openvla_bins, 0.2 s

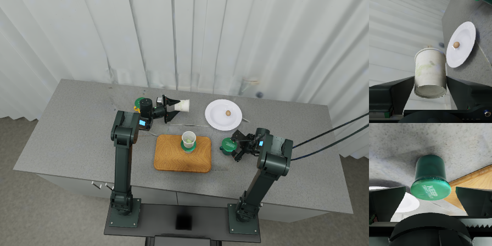R 275 130 1164, -40 9 91, -69 62 -37, 85. L -32 -89 1172, 90 -27 34, -1 77 64, 58. Camera 1169, 0 -50 -87

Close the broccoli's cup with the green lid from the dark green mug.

125 130 135 128 128 127 255 128 128 128 128 128 128 166
